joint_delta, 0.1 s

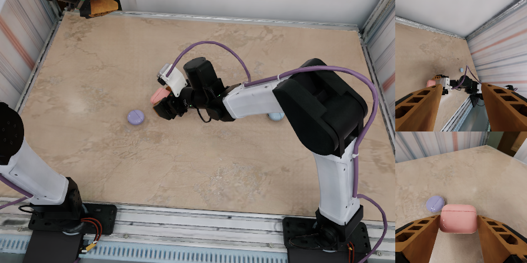R joints 47 121 68 19 -17 -9, 341 125 61, 34 77 -54, 90 -43 -4, 60. L joints 4 93 104 -67 54 -10, 366 191 358, 39 -78 -50, -29 -61 73, 60. Camera -125 8 716, 48 1 -87, 6 -100 2

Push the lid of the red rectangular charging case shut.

R499527542426504459496 L500500500500500500501
